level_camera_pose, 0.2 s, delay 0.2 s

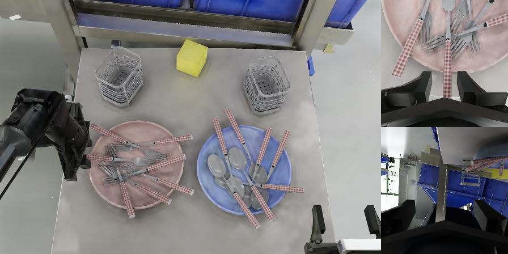R 314 736 187, 3 21 98, -100 8 1, 84. L -200 808 331, 13 99 3, 4 3 -100, 37. Camera 860, 3 90 44, 100 -3 0
R578684297503521598400508501084 L450702333513599503504503400037

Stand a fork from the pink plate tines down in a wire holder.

L450704333513599503504503400036
